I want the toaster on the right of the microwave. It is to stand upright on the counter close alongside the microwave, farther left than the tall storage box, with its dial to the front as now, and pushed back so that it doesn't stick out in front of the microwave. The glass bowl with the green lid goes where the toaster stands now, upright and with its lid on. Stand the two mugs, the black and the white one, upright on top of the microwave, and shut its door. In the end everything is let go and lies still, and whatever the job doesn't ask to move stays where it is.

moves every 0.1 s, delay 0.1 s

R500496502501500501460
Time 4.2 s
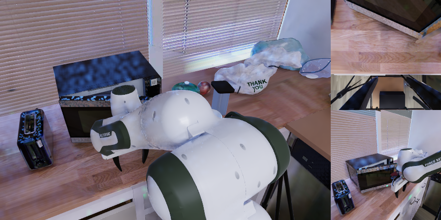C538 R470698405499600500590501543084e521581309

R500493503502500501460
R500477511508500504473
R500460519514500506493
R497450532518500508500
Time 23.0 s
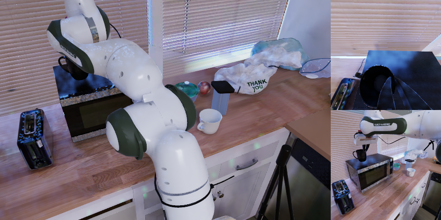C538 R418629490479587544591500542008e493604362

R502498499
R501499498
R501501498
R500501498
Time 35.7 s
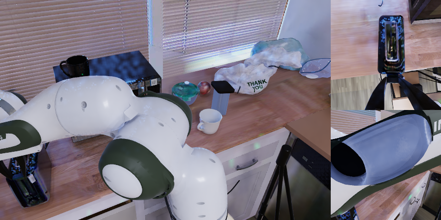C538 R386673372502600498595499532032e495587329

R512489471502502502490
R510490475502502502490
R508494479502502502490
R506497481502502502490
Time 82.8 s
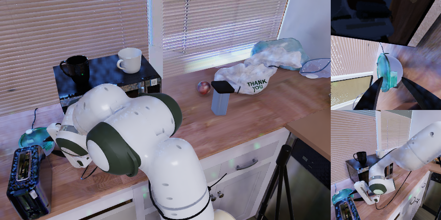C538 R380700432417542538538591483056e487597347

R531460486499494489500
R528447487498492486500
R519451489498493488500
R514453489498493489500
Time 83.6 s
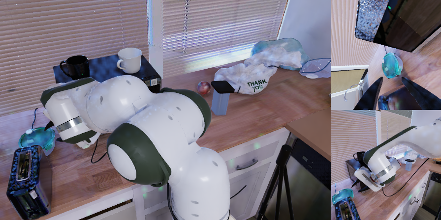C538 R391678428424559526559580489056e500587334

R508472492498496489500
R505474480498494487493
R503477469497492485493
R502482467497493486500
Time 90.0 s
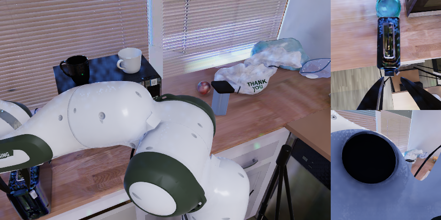C538 R393671360500600499595500530049e505583321

R493519503
R492514504
R492509504
R492506504500499500471
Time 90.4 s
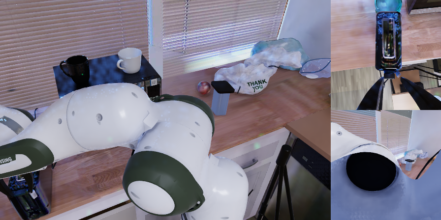C538 R393675360500600499595500530049e505583321

R492506504500499500471
R495506504500500500485
R495507505500500499495
R495506504
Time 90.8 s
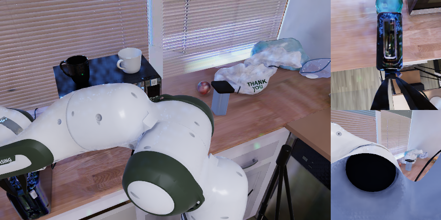C538 R392675360499600500595501531021e504583321

R495505504
R495504503
R495493503
R495481502
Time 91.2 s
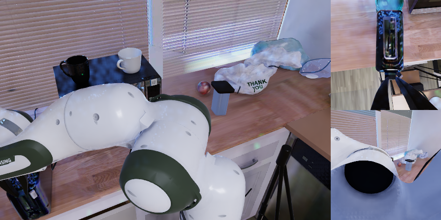C538 R392677360501600499595500531021e503584322

R495477502
R495475502
R497480501
R500486499
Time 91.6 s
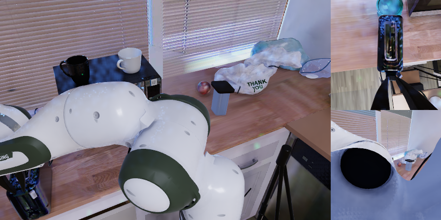C538 R391673361500600500595500531020e503584322

R503491497
R504493496
R504493495
R504493495
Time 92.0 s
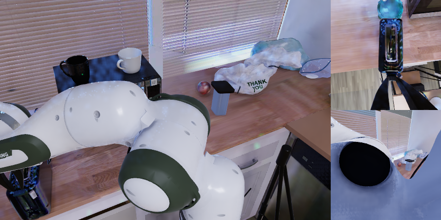C538 R390672362499600500595501531020e503584322

R503493496
R502495496
R502496496
R502498496
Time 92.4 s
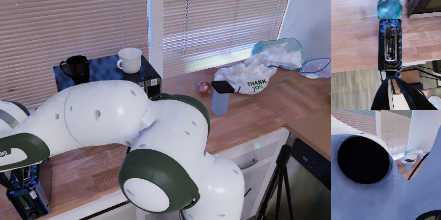C538 R391671362500600500595500531020e503584322

R502499497
R502499498
R502499499
R502499499
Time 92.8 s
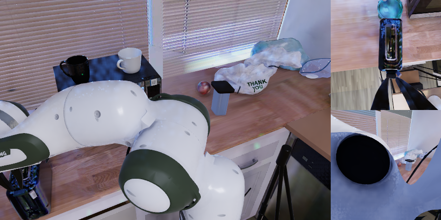C538 R391671361500600500595500531020e503584322

R502500499
R502501499
R502502499
R502502499
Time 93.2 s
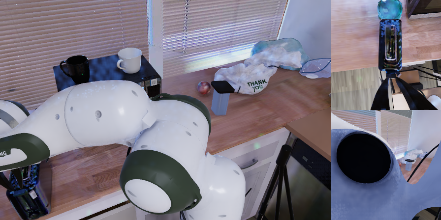C538 R391670361500600500595500531020e503583322

R501502499
hold
hold
hold
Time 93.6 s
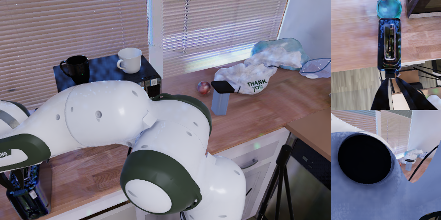C538 R391671361501600500595499531020e504583322

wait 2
R498500500499500501529
R498500500499500501529
R498500499499500501515
R498500499
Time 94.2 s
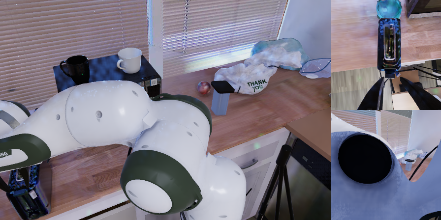C538 R392671361501600500595499531048e504583322

hold
hold
hold
R499503500
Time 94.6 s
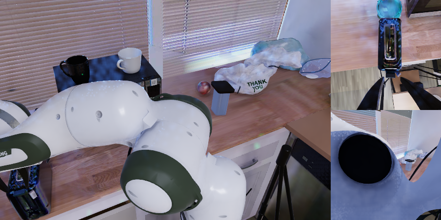C538 R391671361500600499595500530049e504583322

R499506500
R498510501
R498512501
R498513501
R497510501
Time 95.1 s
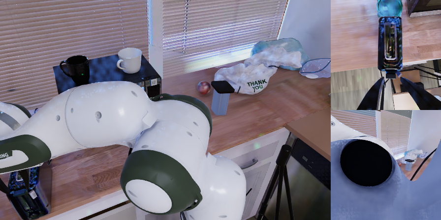C538 R391673361499600499595501530049e504583322

R497510501
R496511502
R496512502
R496511502
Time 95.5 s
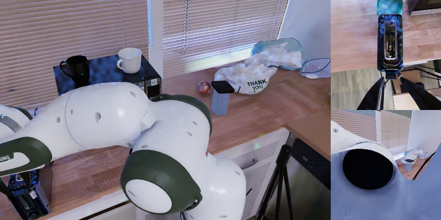C538 R391675360499600499595501530049e504583322

R496510502
R496507502
R496505502
R496504502500500499471
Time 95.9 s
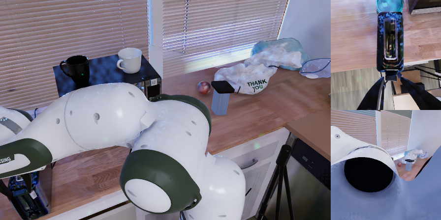C538 R392676360499600499595501530049e503584322

R496504502500500499471
R496504502500500499485
R497504502500500499489
R497504502500500499489
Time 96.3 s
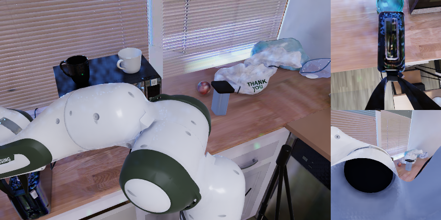C538 R391676360499600499595501530032e503584322

R497503502500500499489
R497502502
R498502502
R498502503
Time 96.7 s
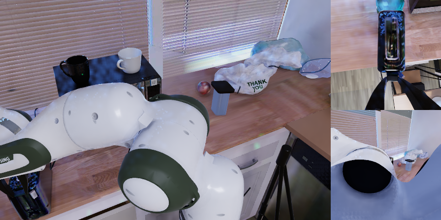C538 R391677360500600499595501530032e503584322

R498502503
R498502503
R498502503
R498502503
R498502503
R498502503
R498502503
R499502503
R499502503
R499502503
R499498503
R499494503
R498489504
R498485504
R498482505
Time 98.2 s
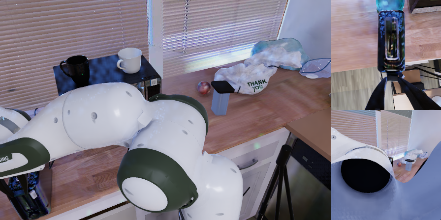C538 R391676360500600498595500530032e502584323

R498480506
R499480505
R499481505
R500482505
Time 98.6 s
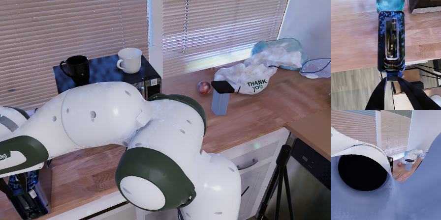C538 R390676360501600498595500530032e501584323

R500482505
R500482505
R500482505
R500483504
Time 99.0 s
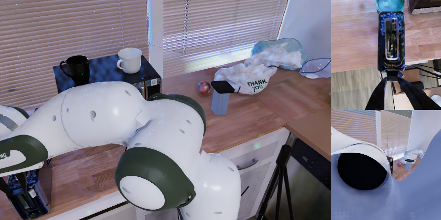C538 R390675361501600498595500530032e501584323

R501486502
R503490499
R504494498
R505497497
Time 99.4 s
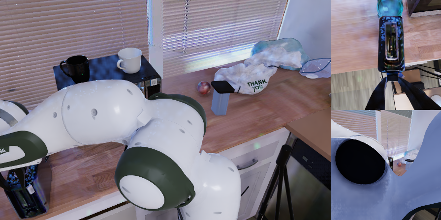C538 R389672362500600498596501529032e501584323

R505498497
R504499497
R504501498
R503502499
